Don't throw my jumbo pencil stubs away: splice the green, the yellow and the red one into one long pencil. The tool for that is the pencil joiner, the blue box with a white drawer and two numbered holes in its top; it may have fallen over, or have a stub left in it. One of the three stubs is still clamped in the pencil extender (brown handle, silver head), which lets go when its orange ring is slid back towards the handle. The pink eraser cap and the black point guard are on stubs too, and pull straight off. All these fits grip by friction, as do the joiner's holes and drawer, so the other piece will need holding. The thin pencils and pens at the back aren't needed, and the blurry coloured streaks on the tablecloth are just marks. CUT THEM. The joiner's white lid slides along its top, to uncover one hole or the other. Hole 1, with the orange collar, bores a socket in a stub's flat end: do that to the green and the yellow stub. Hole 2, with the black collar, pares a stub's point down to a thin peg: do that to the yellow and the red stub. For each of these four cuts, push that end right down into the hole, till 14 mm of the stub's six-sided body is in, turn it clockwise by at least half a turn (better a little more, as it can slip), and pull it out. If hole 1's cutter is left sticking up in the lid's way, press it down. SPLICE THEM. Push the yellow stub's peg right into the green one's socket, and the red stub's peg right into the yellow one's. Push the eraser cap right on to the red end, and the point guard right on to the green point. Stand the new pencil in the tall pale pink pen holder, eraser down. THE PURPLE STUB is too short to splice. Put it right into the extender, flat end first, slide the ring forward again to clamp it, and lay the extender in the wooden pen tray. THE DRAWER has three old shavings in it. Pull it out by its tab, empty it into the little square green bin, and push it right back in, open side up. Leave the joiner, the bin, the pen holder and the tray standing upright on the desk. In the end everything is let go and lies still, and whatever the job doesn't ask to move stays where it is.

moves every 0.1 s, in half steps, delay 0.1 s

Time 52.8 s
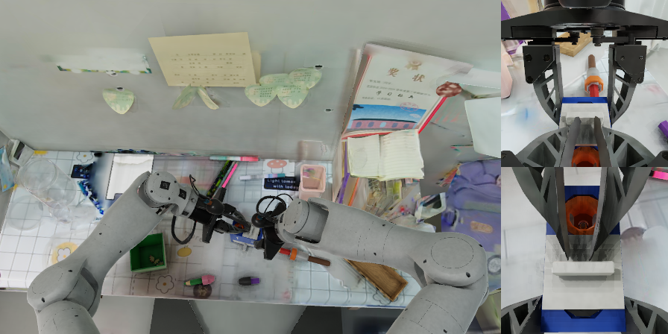C566 R502796328455589511525500597044e588694286 L499783330584550479475501403017e407727278

L514500495
L514500495
L511500495
L508500496
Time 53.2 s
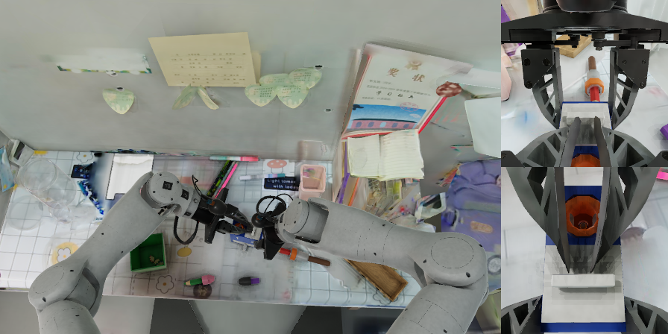C566 R502796328455589511525500597044e588694286 L501783330584550479475500403017e408727278

L505500496
L505500496
L505500496
L502500497
hold
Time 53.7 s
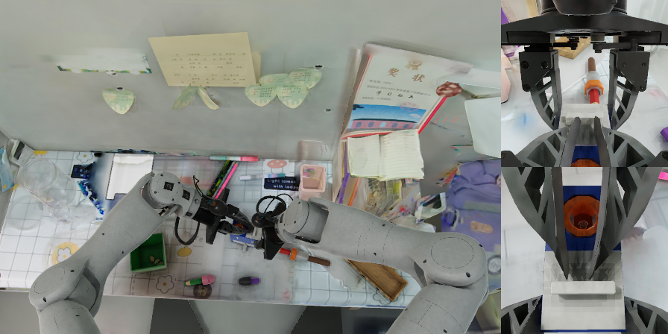C566 R502796328455589511525500597044e588694286 L501783329584550479475500403017e408727278

hold
hold
hold
R501500498500498500523 L488496499499500502540
R501500498500498500523 L478492499500498503540
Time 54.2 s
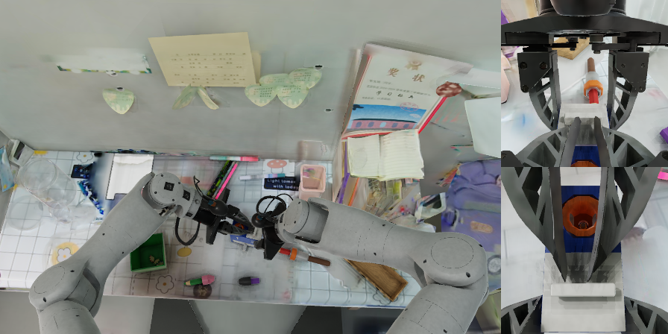C566 R502796328455589511524500597046e588694286 L501783329584550479475500403023e408727278

R500500500500500500517 L470488501500498503540
L469488502500498503521
L473490503500498503508
L473488500502496504500
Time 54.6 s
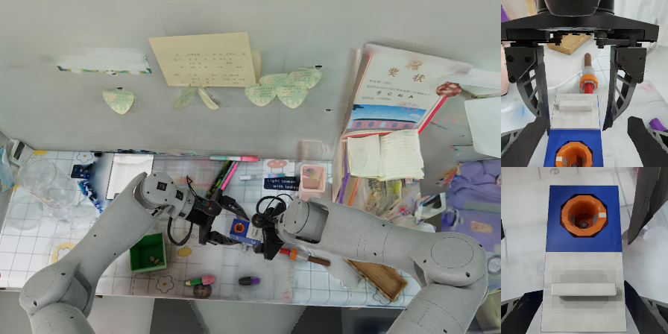C566 R502796328455589511524500597065e588694286 L496782329583552479476500403070e404725276

L471488499501496506500
L470490498501496506500
L470490498501498506500
L470488498501498506500
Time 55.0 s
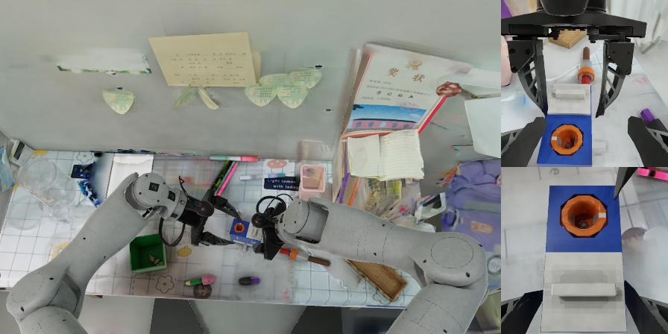C566 R502796328455589511524500597065e588694286 L491780328581556481478499403070e400723274

L476490500
R507490497 L476490500500496503500
R511480495 L472490497499496504500
R517474497 L468490497501496506500
